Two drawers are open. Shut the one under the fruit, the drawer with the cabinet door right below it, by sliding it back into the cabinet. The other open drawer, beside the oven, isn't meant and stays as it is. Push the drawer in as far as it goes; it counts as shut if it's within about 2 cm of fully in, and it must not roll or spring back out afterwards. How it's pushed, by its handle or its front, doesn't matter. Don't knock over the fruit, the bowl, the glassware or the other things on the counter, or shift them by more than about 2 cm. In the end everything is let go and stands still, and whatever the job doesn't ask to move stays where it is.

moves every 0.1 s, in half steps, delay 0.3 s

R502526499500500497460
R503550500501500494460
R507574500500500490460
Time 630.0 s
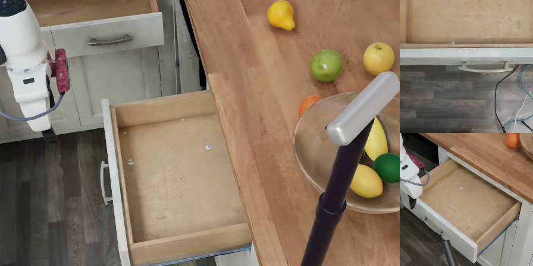C550 R419755474507600504519502402092e308643451

R510574500502500489460
R510566497500500490460
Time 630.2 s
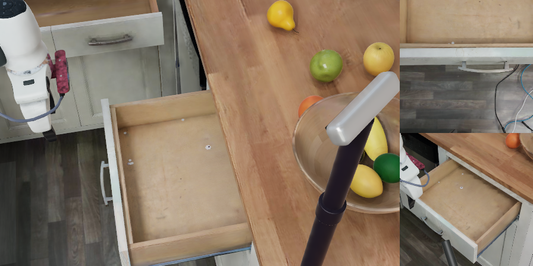C550 R419758474507600504519502402068e309643451

R512566496500500490471
R516566498500500490490
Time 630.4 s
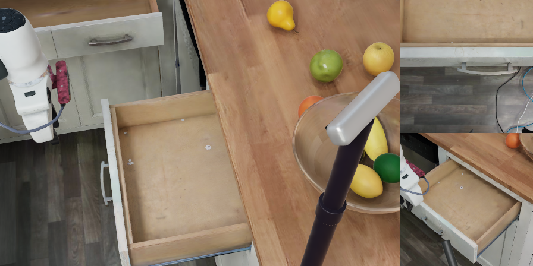C550 R419767474512599504519502402029e314643451

R515568497500502490500
R522566496500502490500
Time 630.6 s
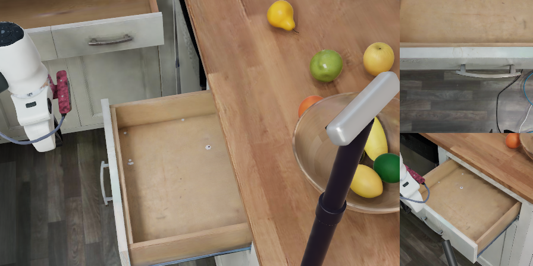C550 R420774474515599504519502402000e320643451

R526566498502500489500
R526564498503500490500
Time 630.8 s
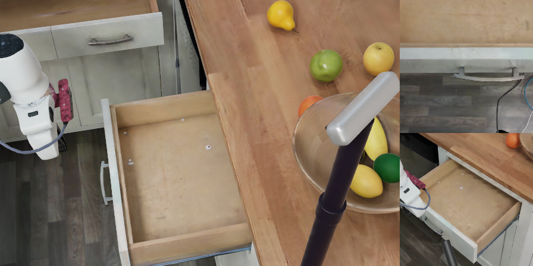C550 R421780474517598505519501402000e325644451

R533560498501500492500
R546554499500500490500
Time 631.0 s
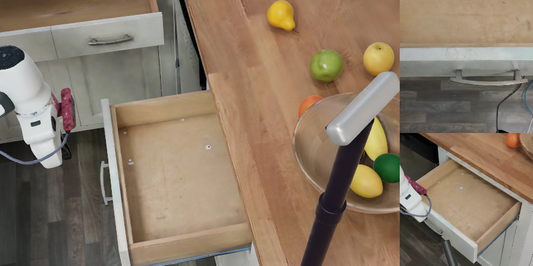C550 R424788474522598505519501402000e335645449

R543548501499500491500
R546540506501500492500
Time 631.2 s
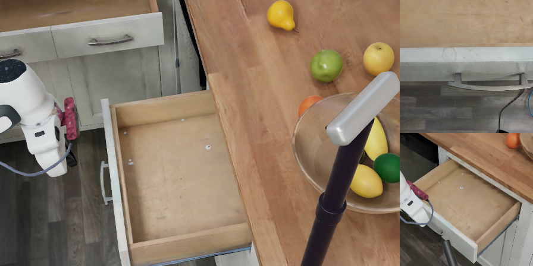C550 R426793473524597506519502402000e342647448

R555526507500500490500
R556514506499500491500
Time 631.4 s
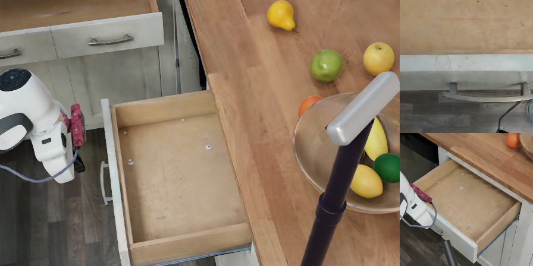C550 R431800473527596506519501402000e352652448

R545510507501500494500
R540500508501500494500
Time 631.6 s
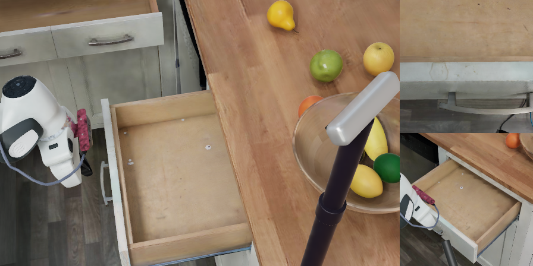C550 R435802474529595506519501402000e357654450

R540500503502502493500
R551504512503500490500
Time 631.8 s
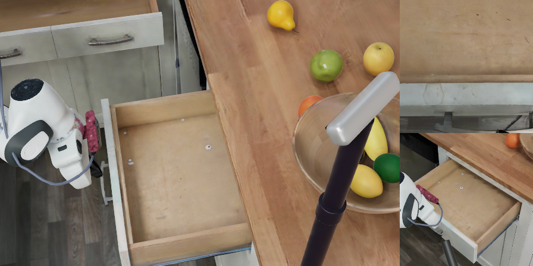C550 R440804475532595506519500402000e360657452

R568500515503500488500
R582498514501500484500
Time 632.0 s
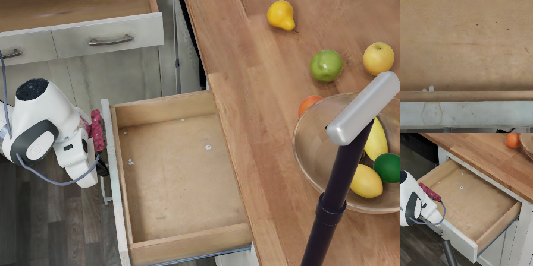C550 R443804475534594506519500402000e362658453

R582498514501500484500
R567500513502500489500
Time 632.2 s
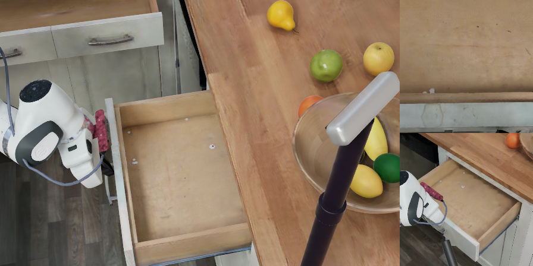C550 R450804476537592508519501402000e365661456

R565500512503500488500
R570500511503500488500
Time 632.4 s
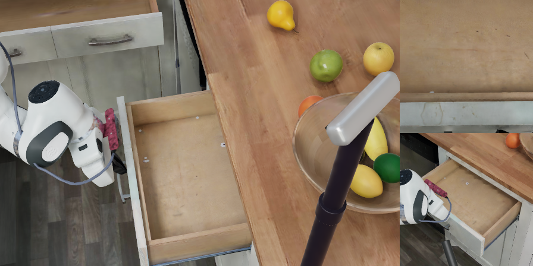C550 R458804478542590508519500402000e368664459

R571500513502500486500
R574500513501500487500
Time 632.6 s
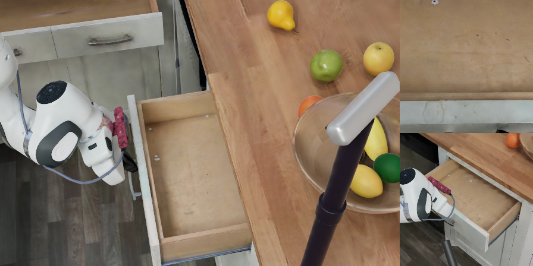C550 R462804479544589508519500402000e370666460

R574498513502500486500
R568500512503500488500
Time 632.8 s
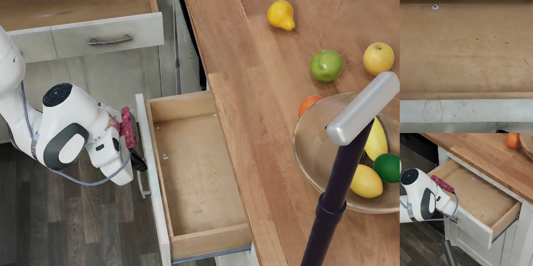C550 R470805480549587510519500402000e373670463

R572500514502500486500
R574500513502500486500
